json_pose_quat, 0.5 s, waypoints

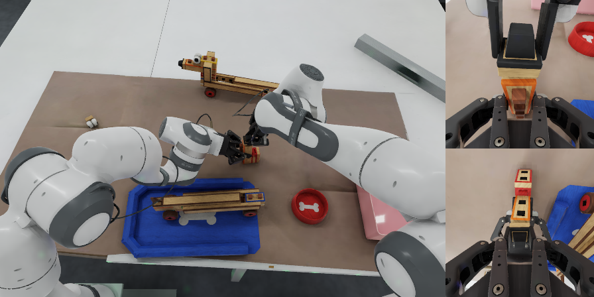R 533 -79 154, 1 34 -94, -98 -17 -7, 31. L 533 -78 64, 13 -81 -57, -99 -17 1, 32. Camera 0 -1 975, 51 1 -86, 6 -100 2
{"right": {"position": [0.533, -0.079, 0.154], "rotation": [0.136, -0.756, 0.631, 0.110], "gripper": 0.031}, "left": {"position": [0.533, -0.078, 0.064], "rotation": [0.302, 0.678, -0.570, 0.352], "gripper": 0.032}}

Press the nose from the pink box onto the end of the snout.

{"right": {"position": [0.535, -0.084, 0.150], "rotation": [0.065, -0.757, 0.644, 0.092], "gripper": 0.000}, "left": {"position": [0.530, -0.083, 0.063], "rotation": [0.302, 0.676, -0.573, 0.351], "gripper": 0.000}}
